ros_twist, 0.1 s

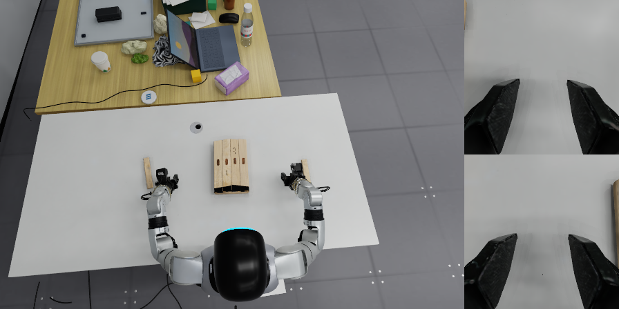R 343 -225 47, 63 14 -76, 3 -99 -15, 46. L 356 251 47, 70 -6 -71, 8 -98 16, 42. Camera -15 14 1132, 39 -1 -92, -5 -100 -1

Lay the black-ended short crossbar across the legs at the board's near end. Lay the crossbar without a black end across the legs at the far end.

right_twist: {linear: {x: -0.035, y: -0.116, z: -0.001}, angular: {x: -0.20, y: 0.05, z: 0.02}}
right_gripper: {position: 0.046}
left_twist: {linear: {x: -0.020, y: 0.116, z: -0.002}, angular: {x: 0.17, y: 0.01, z: 0.09}}
left_gripper: {position: 0.047}
